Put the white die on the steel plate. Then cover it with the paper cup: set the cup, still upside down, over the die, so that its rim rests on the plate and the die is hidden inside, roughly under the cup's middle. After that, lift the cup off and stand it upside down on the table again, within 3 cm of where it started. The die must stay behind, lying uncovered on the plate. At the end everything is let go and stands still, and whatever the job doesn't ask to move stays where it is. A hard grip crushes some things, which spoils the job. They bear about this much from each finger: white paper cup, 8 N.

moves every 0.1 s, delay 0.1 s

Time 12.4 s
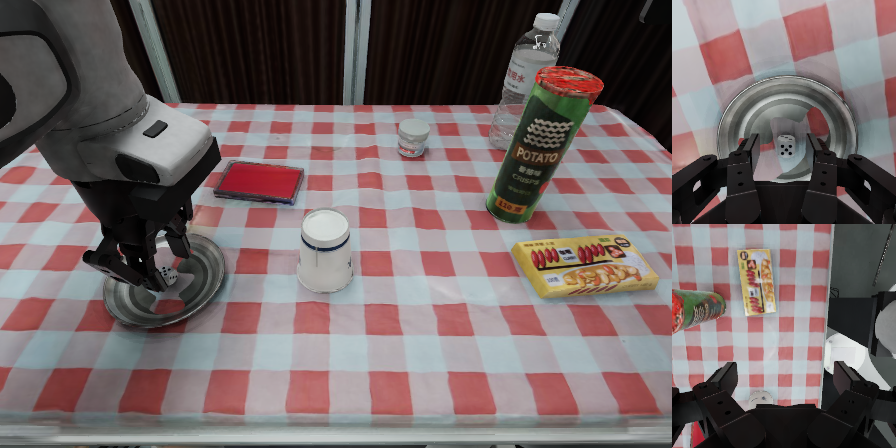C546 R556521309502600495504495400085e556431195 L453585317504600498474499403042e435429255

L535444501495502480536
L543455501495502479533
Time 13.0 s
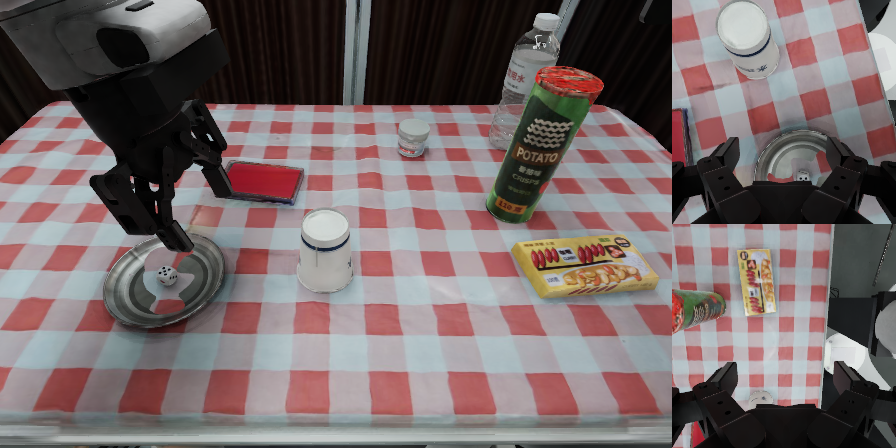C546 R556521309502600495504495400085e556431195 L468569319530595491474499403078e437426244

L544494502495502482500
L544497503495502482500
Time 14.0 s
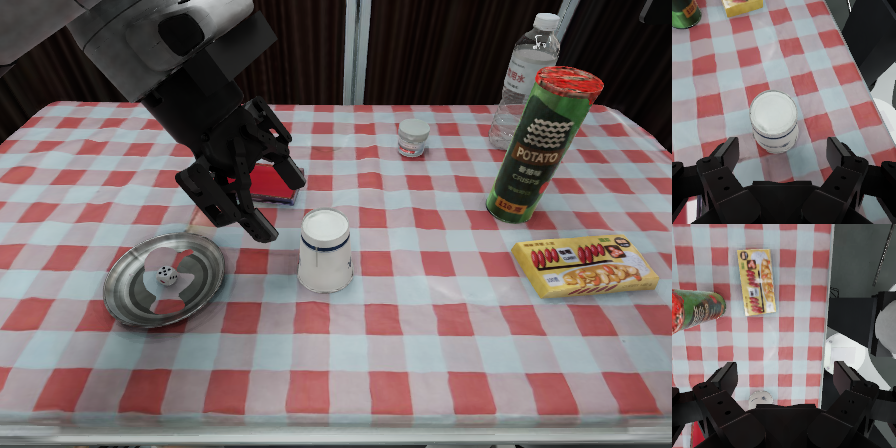C546 R556521309502600495504495400085e556431195 L488568321554582484474498403078e437429255

L520496501499501492500
L519496501500501492500
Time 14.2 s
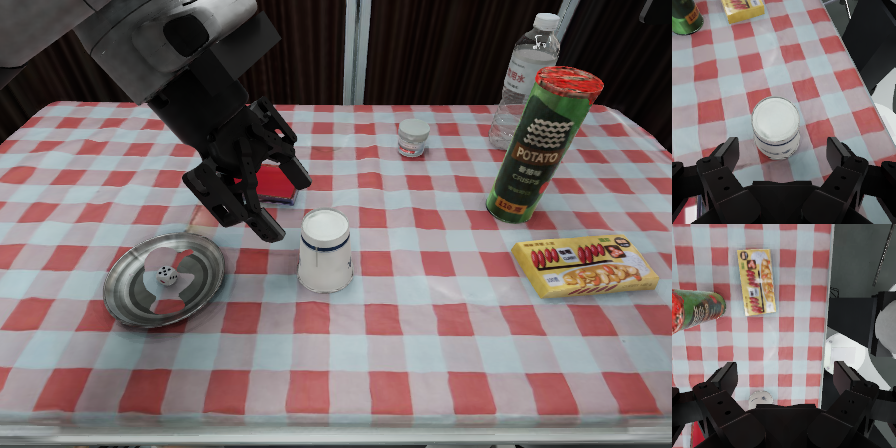C546 R556521309502600495504495400085e556431195 L490568321556581483474498403078e437429256

L519496501500501492500
L517496500500501493500
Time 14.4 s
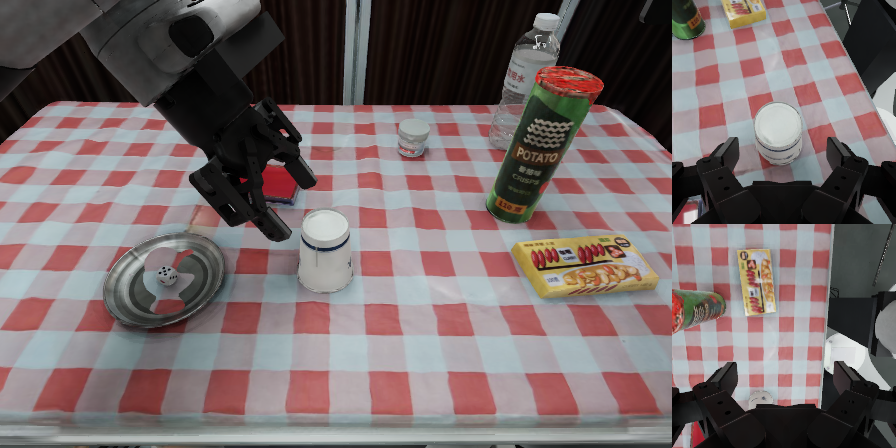C546 R556521309502600495504495400085e556431195 L491568321558580483474498403078e437430257

L514496500500501494500
L511496500500501495500
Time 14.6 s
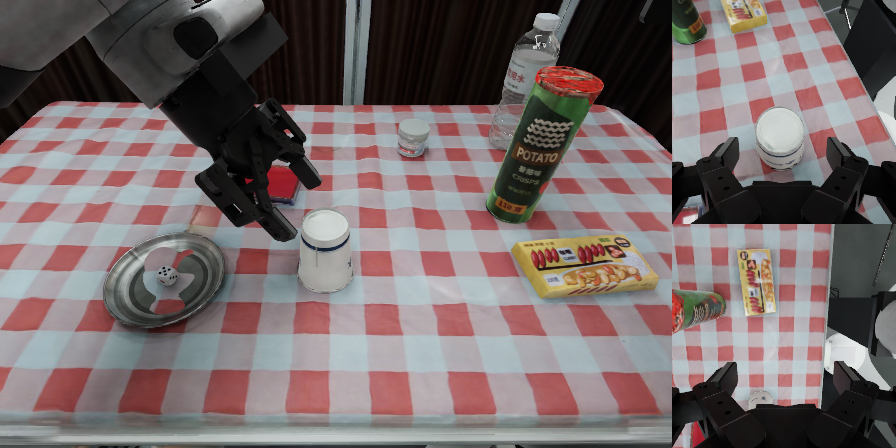C546 R556521309502600495504495400085e556431195 L492568322559579482474498403078e437430257

L509495499501501495500
L509495499501501495500
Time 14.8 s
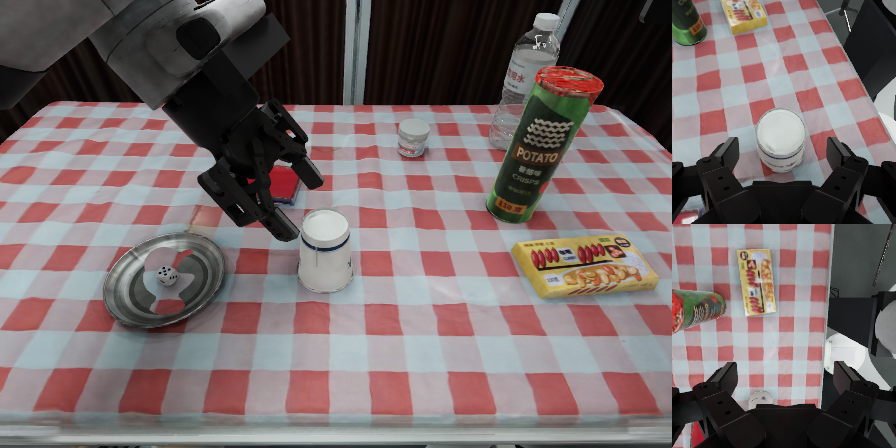C546 R556521309502600495504495400085e556431195 L493568322559579482474498403078e437430258

L508495499501501496500
L506496499501501497500
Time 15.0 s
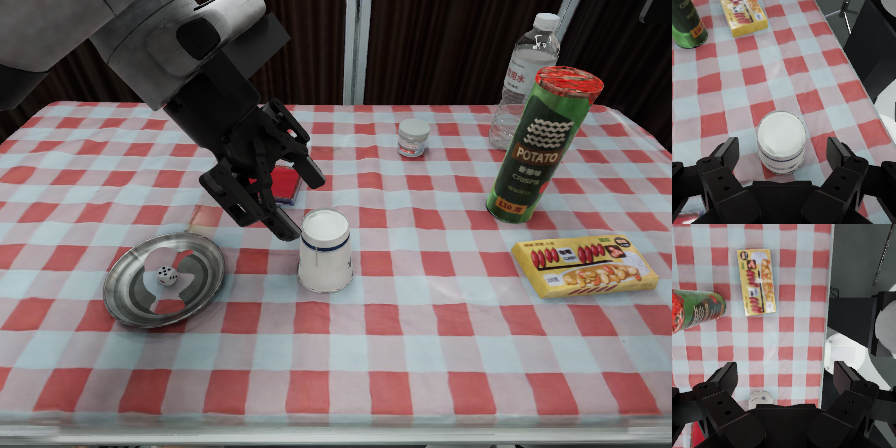C546 R556521309502600495504495400085e556431195 L494568321561578482474499404078e437430258

L504497500
L502498500
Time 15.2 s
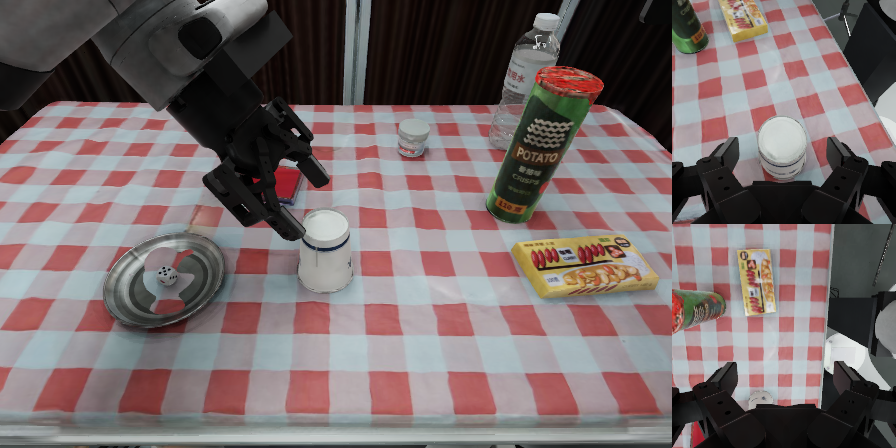C546 R556521309502600495504495400085e556431195 L495567321561577482473500404078e437430258

hold
hold
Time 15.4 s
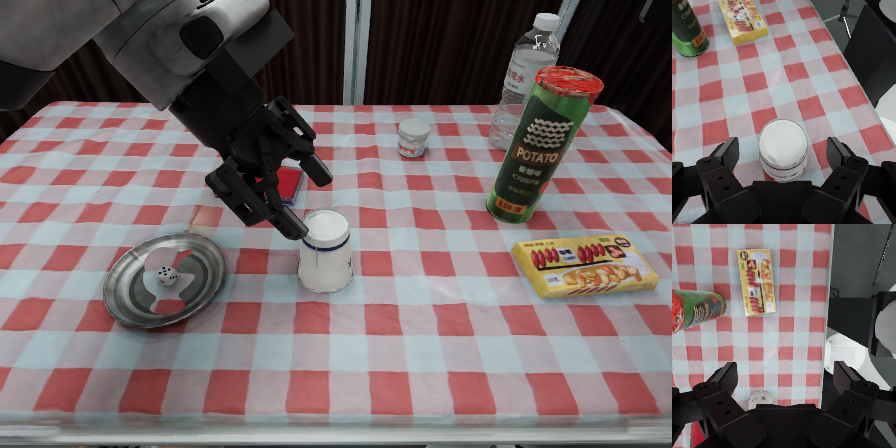C546 R556521309502600495504495400085e556431195 L495567321562577482473500404078e437430258

hold
hold
hold
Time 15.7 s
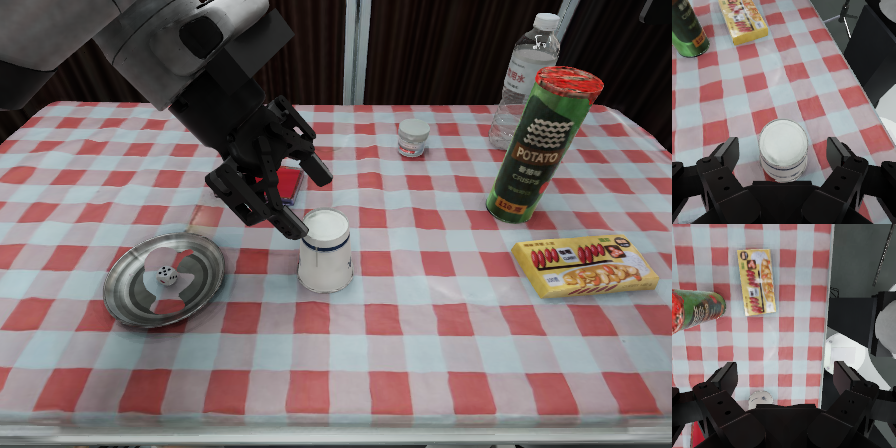C546 R556521309502600495504495400085e556431195 L495567322562577483473500404078e437430258

hold
hold
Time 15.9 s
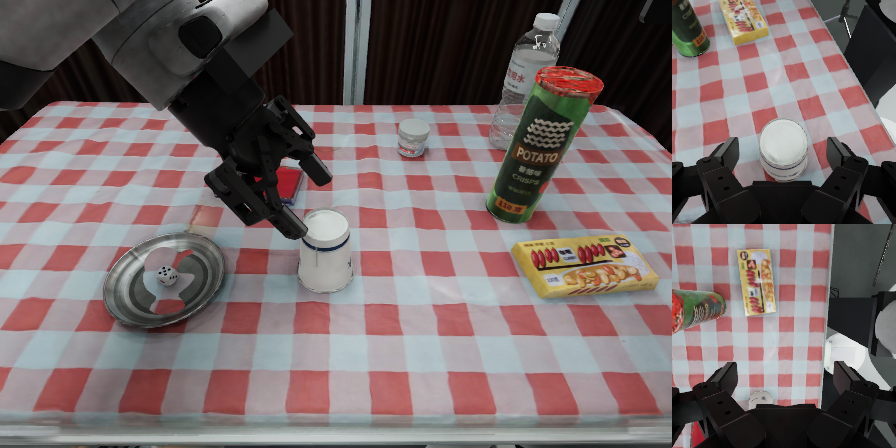C546 R556521309502600495504495400085e556431195 L495567322562577483473500404078e437430258

L505506498
L511512497
L517520495
L519526496
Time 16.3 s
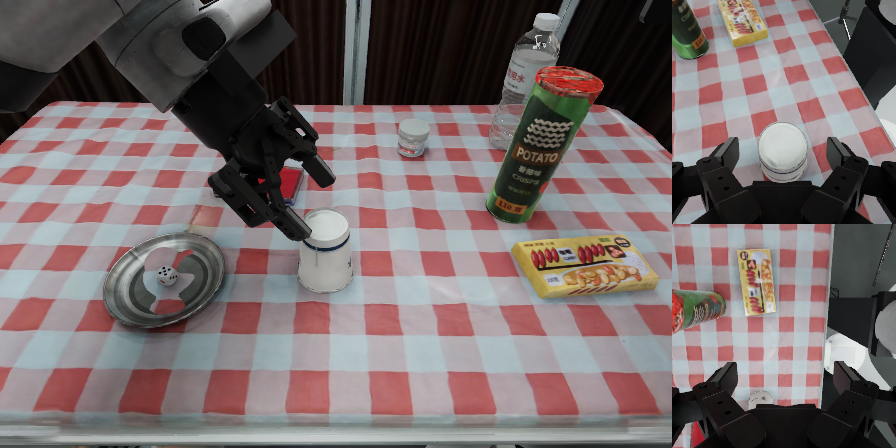C546 R556521309502600495504495400085e556431195 L497568320563576482473500404078e437431259

L518528497
L514523500
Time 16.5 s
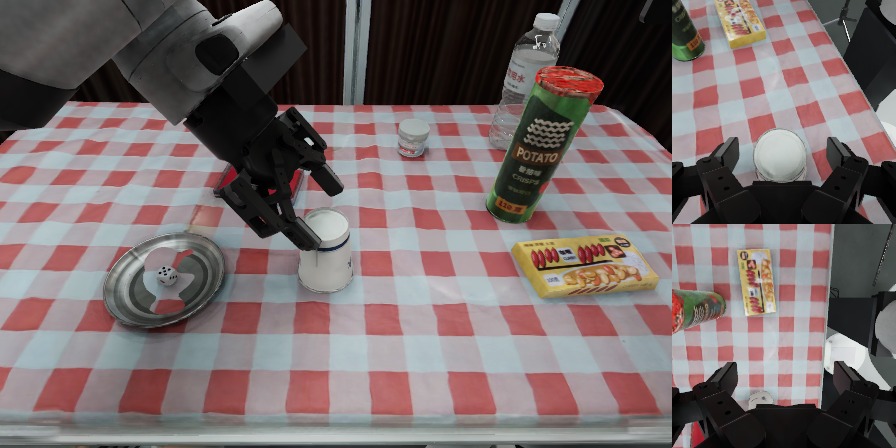C546 R556521309502600495504495400085e556431195 L500571319563576482473499404078e438432261

L511521501
L510518503
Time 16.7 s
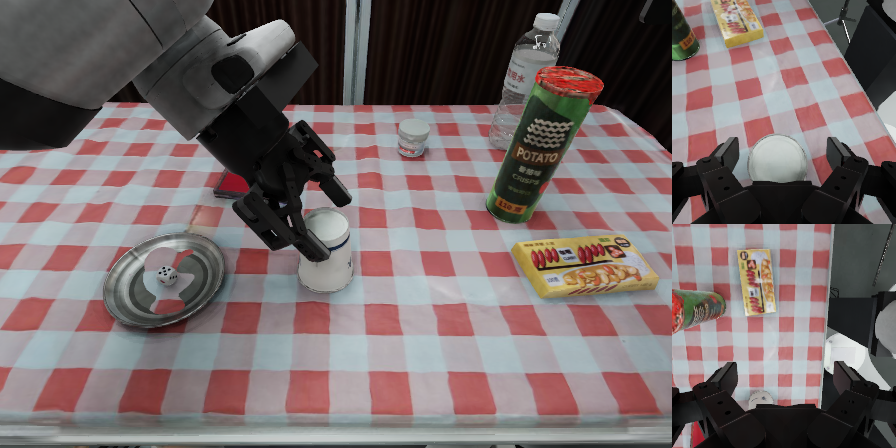C546 R556521309502600495504495400085e556431195 L501573318563575481472499404078e438433264

L509517503
L509516502
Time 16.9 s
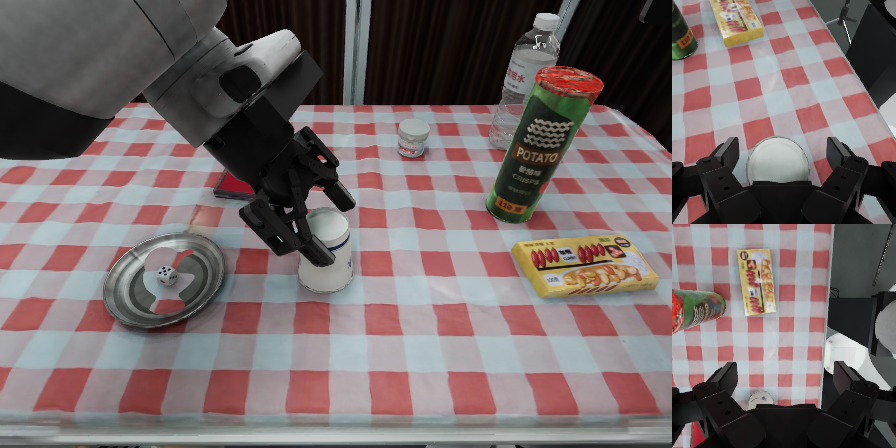C546 R556521309502600495504495400085e556431195 L502575318563575481472499404078e438434265

L508515502
L507514501
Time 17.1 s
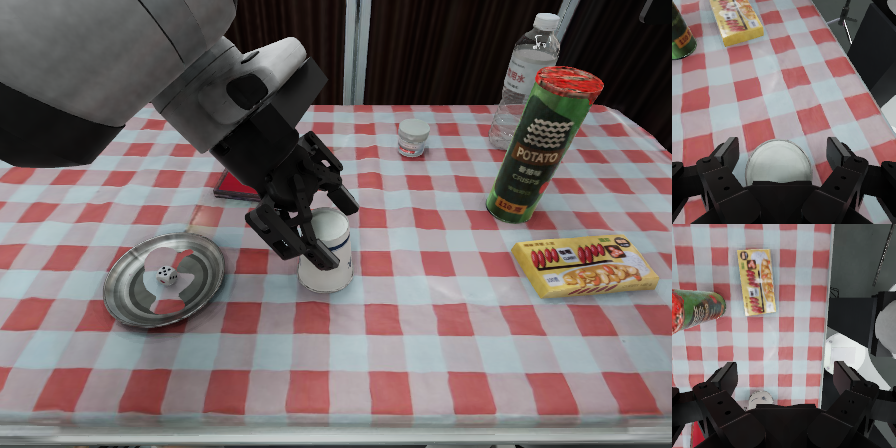C546 R556521309502600495504495400085e556431195 L504576318563575481472499404078e439435266

L506514501
L506514501
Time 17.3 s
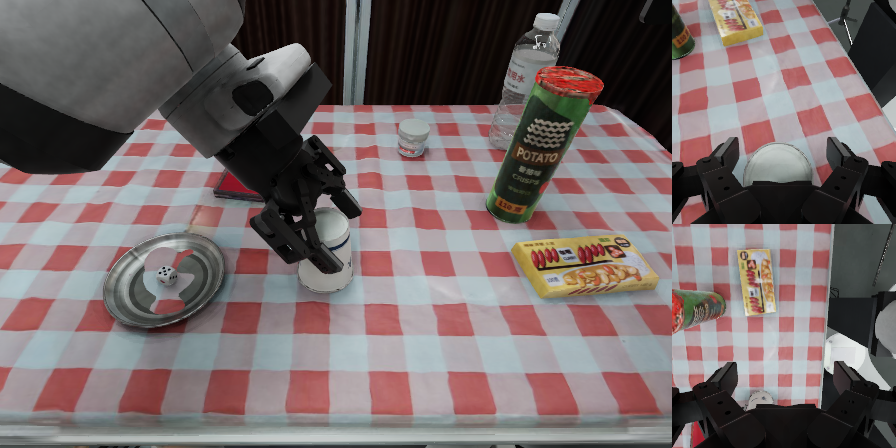C546 R556521309502600495504495400085e556431195 L504577318563575481472499404078e439435267

L505512502
L504510503
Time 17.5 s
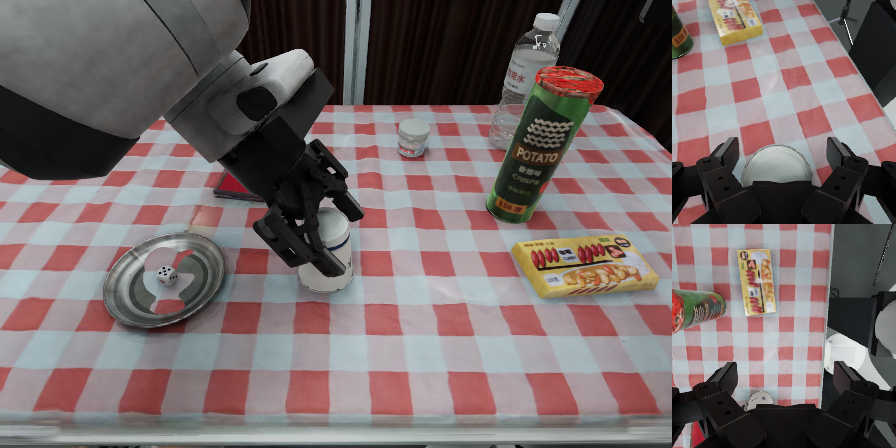C546 R556521309502600495504495400085e556431195 L505578318563575481472499404078e439436268

L502509503
L501508503
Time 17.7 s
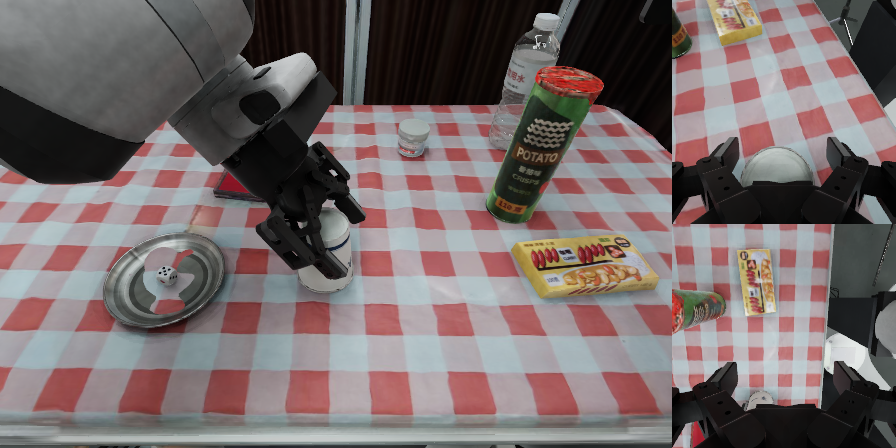C546 R556521309502600495504495400085e556431195 L505578318563575481472499404078e439436269

L501507503
L501506502
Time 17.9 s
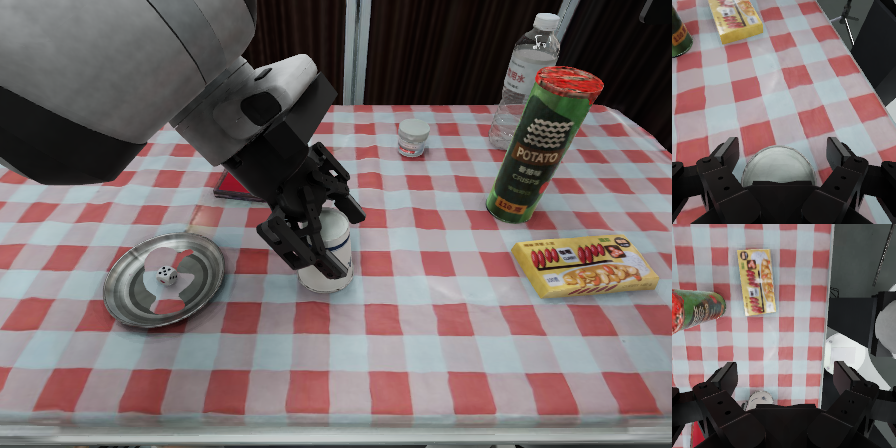C546 R556521309502600495504495400085e556431195 L505579318563576482473500404078e439436269

L501504501
L500502501
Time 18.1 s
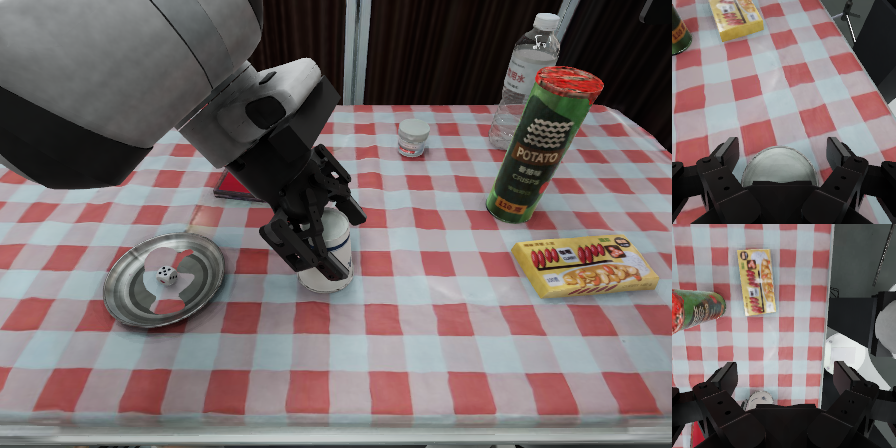C546 R556521309502600495504495400085e556431195 L506580318562577482473500404078e440437270

L499501501
L498500501
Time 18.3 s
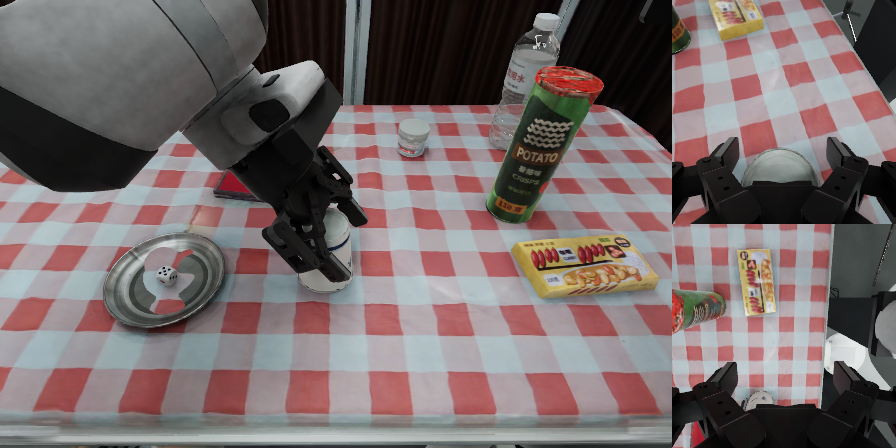C546 R556521309502600495504495400085e556431195 L506580318562577482473500404078e440437270

L498500501
hold
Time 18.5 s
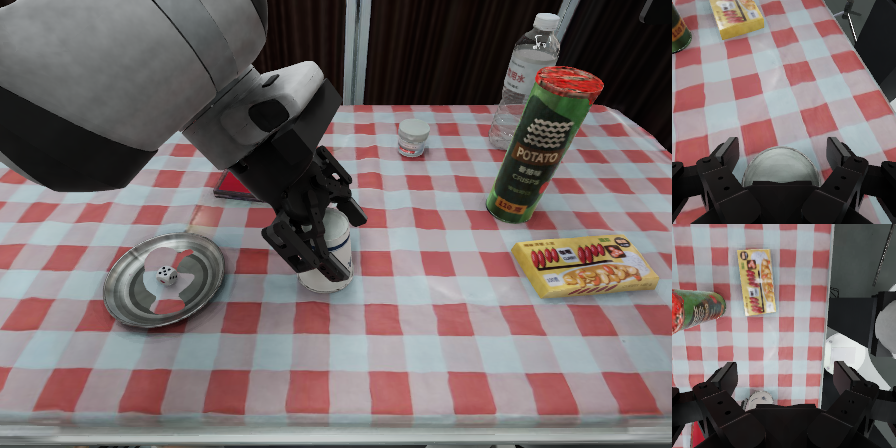C546 R556521309502600495504495400085e556431195 L506580318562577483473500404078e440437270

hold
hold
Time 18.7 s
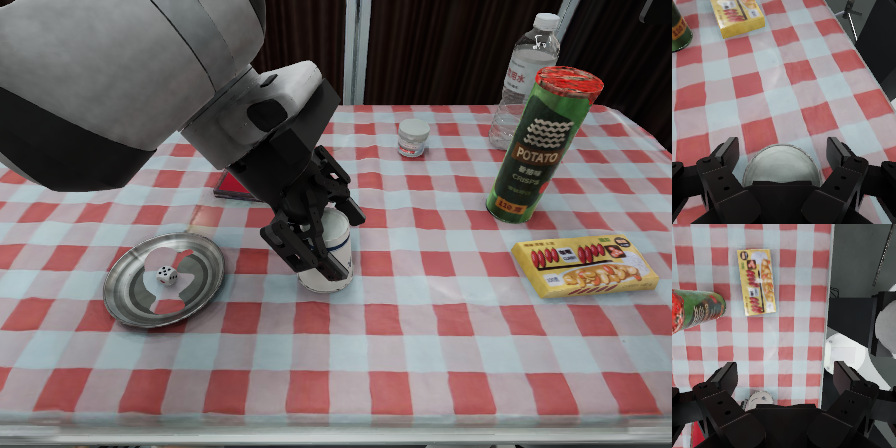C546 R556521309502600495504495400085e556431195 L505580318562577483473500404078e440437270

hold
L501499499499500500472
L500499500499500500472
